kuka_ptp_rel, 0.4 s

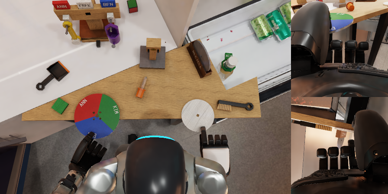R joints 66 -12 -5 -10 -91 -10 -86, 105 -177 12, 74 45 -50, 50 14 86, 33, tips -65 75 186, -70 126 191, -56 85 122, -74 95 116, -93 101 109. L joints 76 40 23 -18 -99 32 -29, 110 215 16, 95 -26 15, -15 3 99, 4, tips -23 -83 190, -25 -109 194, -29 -83 134, -49 -87 131, -70 -93 128. Camera 81 27 878, 18 0 -98, -1 -100 0

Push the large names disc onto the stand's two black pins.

R: GRIP(31.2)
L: PTP_REL {A1 -1.57, A2 5.10, A3 5.10, A4 2.17, A5 1.56, A6 3.84, A7 -12.93}
L: GRIP(0.0)
